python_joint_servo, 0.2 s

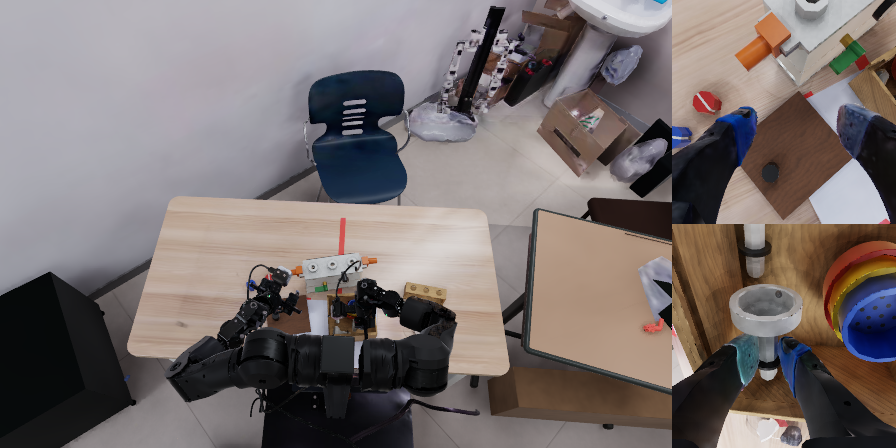R joints 41 24 -79 77 43 36 -73, 200 -60 57, -17 0 -98, 98 7 -17, 13. L joints 13 -58 20 115 -47 6 29, 267 167 165, 63 -32 -71, -45 -89 0, 51. Camera -176 15 1324, 50 2 -86, 4 -100 1
right.servo_j([0.713, 0.416, -1.374, 1.346, 0.757, 0.635, -1.274])
right.gripper.move(0.013)
left.servo_j([0.233, -1.018, 0.357, 2.006, -0.812, 0.103, 0.509])
left.gripper.move(0.051)

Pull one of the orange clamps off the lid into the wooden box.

right.servo_j([0.713, 0.415, -1.376, 1.345, 0.757, 0.635, -1.274])
right.gripper.move(0.023)
left.servo_j([0.150, -0.976, 0.395, 1.973, -0.794, 0.079, 0.551])
left.gripper.move(0.045)
